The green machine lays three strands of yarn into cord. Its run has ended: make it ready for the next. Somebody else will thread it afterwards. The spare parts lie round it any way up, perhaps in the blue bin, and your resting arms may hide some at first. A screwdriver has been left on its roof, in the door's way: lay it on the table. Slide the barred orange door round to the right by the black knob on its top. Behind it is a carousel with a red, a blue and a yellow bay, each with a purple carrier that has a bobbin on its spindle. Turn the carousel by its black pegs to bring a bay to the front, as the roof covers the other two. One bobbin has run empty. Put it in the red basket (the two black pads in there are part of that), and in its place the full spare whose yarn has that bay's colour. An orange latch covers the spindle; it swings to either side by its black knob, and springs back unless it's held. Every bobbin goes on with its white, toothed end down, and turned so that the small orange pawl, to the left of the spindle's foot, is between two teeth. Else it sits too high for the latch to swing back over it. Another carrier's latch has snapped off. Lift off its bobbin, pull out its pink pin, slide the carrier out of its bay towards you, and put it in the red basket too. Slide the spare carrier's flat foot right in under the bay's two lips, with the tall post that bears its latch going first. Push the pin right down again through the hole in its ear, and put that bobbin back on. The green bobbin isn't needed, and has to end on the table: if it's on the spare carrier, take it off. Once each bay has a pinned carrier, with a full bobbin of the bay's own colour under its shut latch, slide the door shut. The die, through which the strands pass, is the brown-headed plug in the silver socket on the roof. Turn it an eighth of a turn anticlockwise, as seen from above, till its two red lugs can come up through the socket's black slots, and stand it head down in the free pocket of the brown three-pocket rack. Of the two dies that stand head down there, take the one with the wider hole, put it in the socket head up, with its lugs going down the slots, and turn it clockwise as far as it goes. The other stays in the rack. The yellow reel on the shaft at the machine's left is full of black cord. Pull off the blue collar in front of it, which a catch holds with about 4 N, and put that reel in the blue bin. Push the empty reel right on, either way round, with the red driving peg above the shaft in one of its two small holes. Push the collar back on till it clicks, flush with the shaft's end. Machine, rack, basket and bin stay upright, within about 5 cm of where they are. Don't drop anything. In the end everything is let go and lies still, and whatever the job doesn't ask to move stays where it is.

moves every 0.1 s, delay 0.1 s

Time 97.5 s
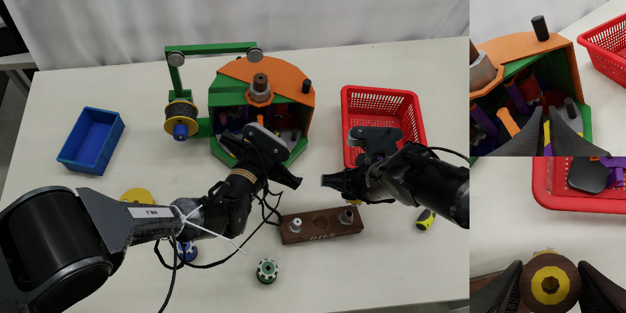C560 R554653324505594533599499487039 L514642348543531585583524449000

R511494508501505501500 L483508502499513501500
R499486512501500501500 L480507499499515502500
R483471524501494501500 L479506501499514501500
R473460533501490500500 L479506504498513501500
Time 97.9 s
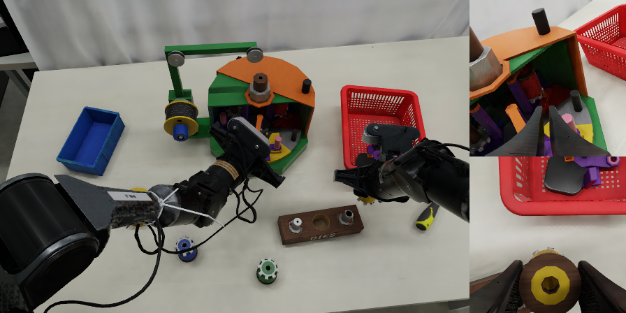C560 R558651326507594533598499482039 L509644349554531578575525438000

R459458541500484500500 L479505507498513501500
R449460544499480500500 L480504509499513501500
R440468544498476500500 L482504510499512502500
R435474543498474500500 L485503510499512501500
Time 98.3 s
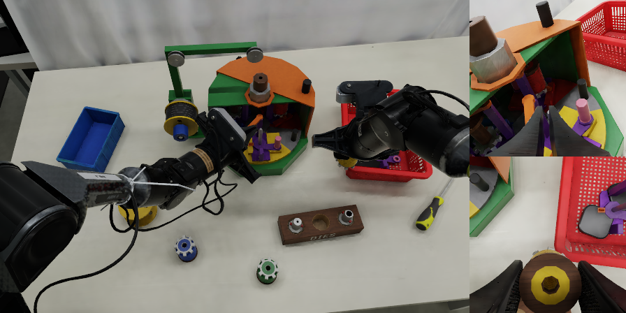C560 R545639340502594535600499499039 L503644352565533569564525428000

R430480539499472500500 L489501512500512500500
R427484535499471501500 L491501514500513500500
R431487527500472501500 L492502513499512500500
R436490521500474502500 L493502511499510500500
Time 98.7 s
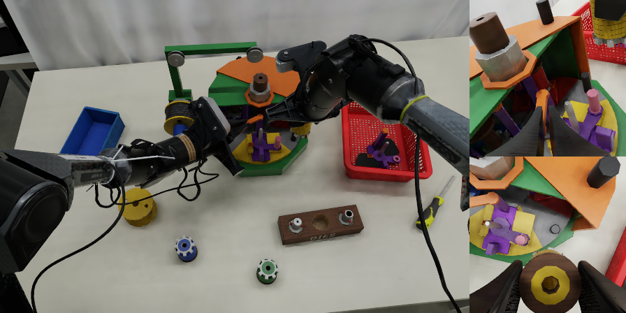C560 R523634353492594533595498530039 L499644356574533559553526419000

R453501512500481502500 L496502506499506499500
R468510506499487502500 L497502504499503499500
R483515502499493501500 L498502502
R489513502501496502500 L498502503
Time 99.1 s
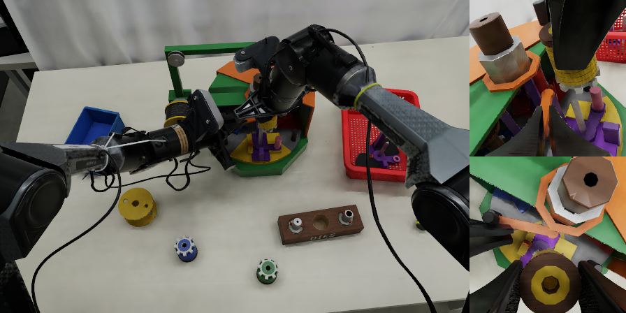C560 R509638357486595528587499548039 L498644358578533553546526415000

R491504502502498502500 L498502503
R492499501502499502500 L498502503
R493495501 L498502502
R493495501 L498502502
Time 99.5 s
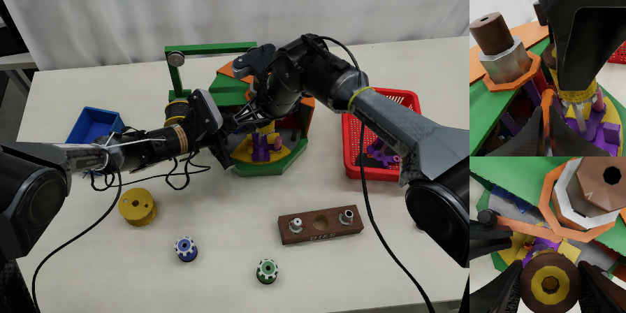C560 R509641357485595528587499550039 L498644358579533552546525415000

R494495501 L498502502
R494495501 L499501501
R495495501
R496495501
